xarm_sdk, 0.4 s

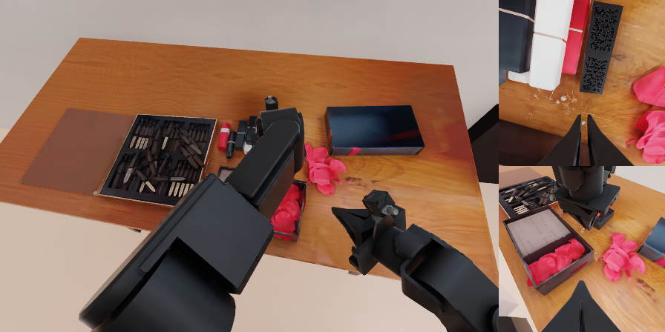R 486 -37 102, 59 65 -48, 74 -67 0, 0. L 619 82 33, 18 2 -98, 25 -97 3, 6. Camera 326 63 557, 45 13 -88, 15 -99 -7
right.set_servo_cartesian([486.1, -37.1, 102.3, 179.6, -61.0, 48.1])
right.set_gripper_position(0)
left.set_servo_cartesian([618.6, 81.9, 33.3, 178.5, -10.0, 14.8])
left.set_gripper_position(53)

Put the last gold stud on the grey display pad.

right.set_servo_cartesian([486.0, -37.1, 102.1, 179.5, -61.0, 48.2])
left.set_servo_cartesian([618.4, 83.3, 33.5, 178.5, -10.4, 14.7])
left.set_gripper_position(23)
